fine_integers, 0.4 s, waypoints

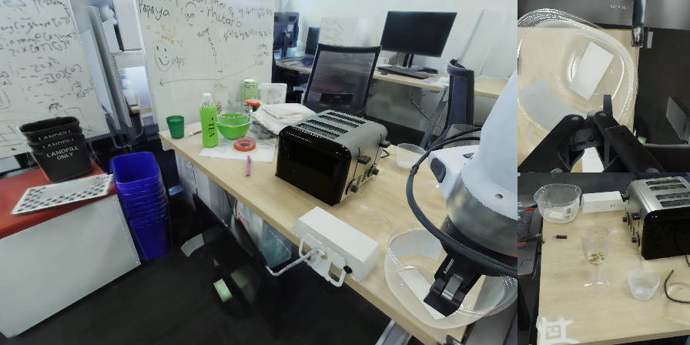R 256 162 144, 2 -29 -96, -4 96 -29, 55. Camera 263 514 468, 65 -54 -54, -63 -78 3
25573,16187,14404,-694,30969,-4578,5507

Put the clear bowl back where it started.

25798,14979,10400,-441,30988,-4703,4895
